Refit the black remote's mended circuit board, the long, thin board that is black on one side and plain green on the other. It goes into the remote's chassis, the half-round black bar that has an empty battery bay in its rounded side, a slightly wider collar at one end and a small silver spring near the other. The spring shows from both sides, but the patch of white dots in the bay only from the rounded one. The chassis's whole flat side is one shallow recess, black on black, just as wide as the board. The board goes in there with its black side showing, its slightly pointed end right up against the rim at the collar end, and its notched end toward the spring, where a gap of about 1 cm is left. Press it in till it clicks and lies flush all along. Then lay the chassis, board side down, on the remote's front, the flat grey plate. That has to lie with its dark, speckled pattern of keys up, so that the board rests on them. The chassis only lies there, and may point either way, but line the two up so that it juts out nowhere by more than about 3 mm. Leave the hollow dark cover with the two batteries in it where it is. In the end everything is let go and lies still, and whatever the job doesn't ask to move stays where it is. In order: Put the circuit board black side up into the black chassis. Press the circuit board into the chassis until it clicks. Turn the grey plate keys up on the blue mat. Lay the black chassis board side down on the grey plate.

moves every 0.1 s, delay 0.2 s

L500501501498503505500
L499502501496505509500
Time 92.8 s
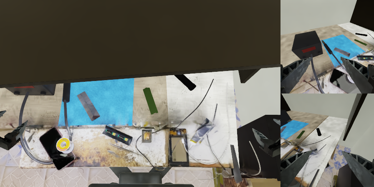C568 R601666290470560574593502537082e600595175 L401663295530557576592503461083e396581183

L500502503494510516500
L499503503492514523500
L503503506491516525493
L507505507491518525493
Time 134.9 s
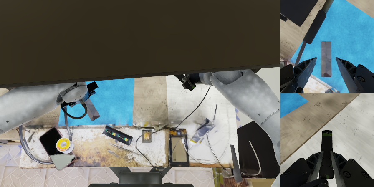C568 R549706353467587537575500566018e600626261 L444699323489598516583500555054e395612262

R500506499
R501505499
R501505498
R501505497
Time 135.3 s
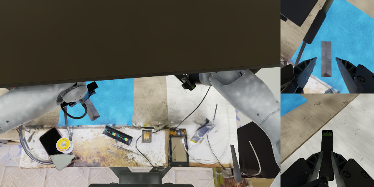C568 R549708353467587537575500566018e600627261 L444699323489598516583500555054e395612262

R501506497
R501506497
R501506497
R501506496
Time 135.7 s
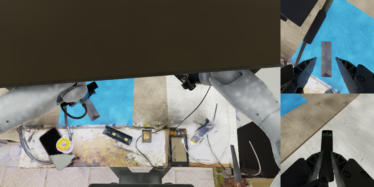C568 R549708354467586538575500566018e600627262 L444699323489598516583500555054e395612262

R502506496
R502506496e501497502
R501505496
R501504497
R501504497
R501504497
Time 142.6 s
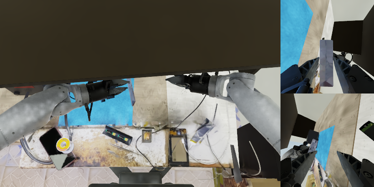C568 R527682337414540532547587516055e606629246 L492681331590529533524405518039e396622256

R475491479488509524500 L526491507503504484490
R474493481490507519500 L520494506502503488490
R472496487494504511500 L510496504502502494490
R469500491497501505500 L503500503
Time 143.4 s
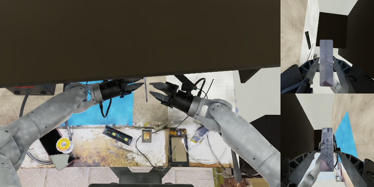C568 R508676328411510544506599490060e601638237 L505677334597499526496401510039e410633263

R498500498 L500499502
R498500498
R498500498
R498500498
R499500498
hold
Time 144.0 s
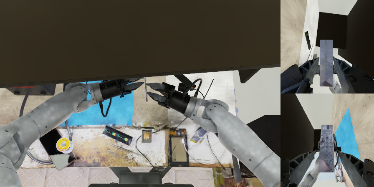C568 R506675327411509544505599490060e599640236 L505677334597499526496401510039e410633263

hold
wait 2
R499499502501500500500
R499499503502499500500
R499498504502500501460
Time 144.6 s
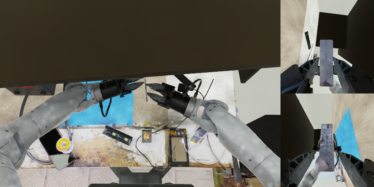C568 R506676327410509543505599490060e599640236 L505677334597499526496401510039e410633263

R500499503501500500460
R500500501500500500460
R500500501500500500462
R500500501500500500462
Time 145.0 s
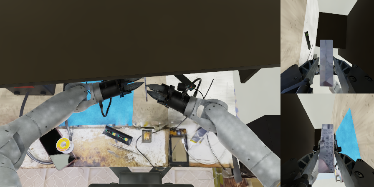C568 R505675327410508543505600492039e598641236 L505677334597499526496401510039e410633263

R500500501500500500462
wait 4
L500500499500500500525
L500500499500500500525
L500500499500500499520
hold
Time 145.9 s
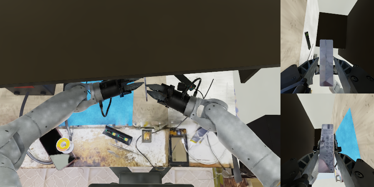C568 R505675327410508543505600492039e598641236 L505677334597499526496401510050e410633263

hold
hold
hold
L493500499
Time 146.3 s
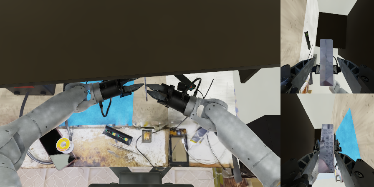C568 R505675327410508543505600492039e598641236 L505677334597498526496401509061e410633263

L485500499
R497503502500500494490 L471500499
R494506505501500489490 L462499498501499501500
R488508510502499480490 L456487500506496503500
R484514514502499472490 L456475501510494504500
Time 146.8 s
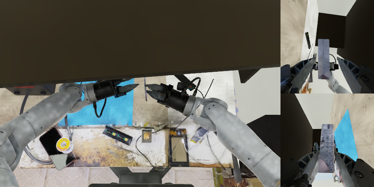C568 R505677328411513543511599492039e598641237 L497676333597497526495401509061e406631261

R480510517504499470490 L455466502512494503500
R478510517504499469490 L455465501512494503500
R476510517504499468490 L459468501512494503500
R475508518504498469490e462513535 L463471500511495503500
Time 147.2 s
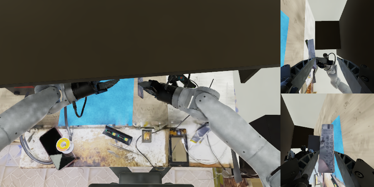C568 R500685334425549544551586493039e595641245 L480666333594498533500400495061e396623254

R474508518504498469490e453512538 L474479500507497502500
R473510518503499469490 L482486501505498502500
R472510517503498469490 L492492501503499501500
R472510518503498468490 L497495501
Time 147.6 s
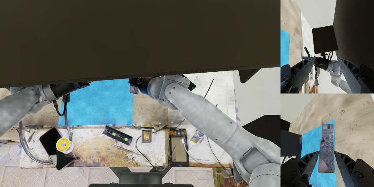C568 R493693341457577547586550496039e580644259 L467656333592497538504402483061e389615248

R474513516503498472490 L500497501
R475514514503498476490 L500497501
R486520508501499486490e459499505 L500497501
R491523502500499496490e478505495 L499497501
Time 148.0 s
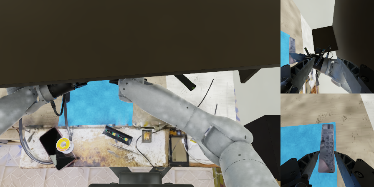C568 R486699348494587550600508498039e558643272 L466655333592497538505402481061e389614248

R498523497 L499498501
R500516496
R500507498500499500519
R500503498500499500519
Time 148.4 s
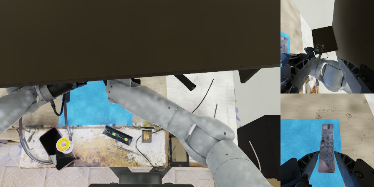C568 R483707350500586550600500499039e548643273 L465655333592497539505402481061e388613247

R501502499500500499515
hold
hold
hold
